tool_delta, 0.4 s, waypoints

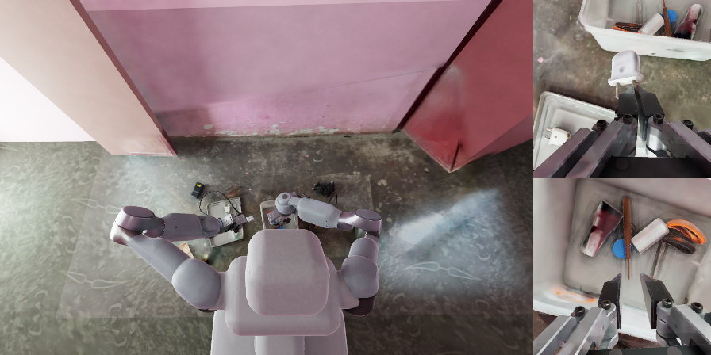R 61 1442 399, -2 100 0, -53 -1 85, 19. L -136 1398 381, 47 83 30, 38 11 -92, 3. Camera 1550, -2 91 42, 100 2 0

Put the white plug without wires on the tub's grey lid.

R504501543502499501499 L390487468511514504497
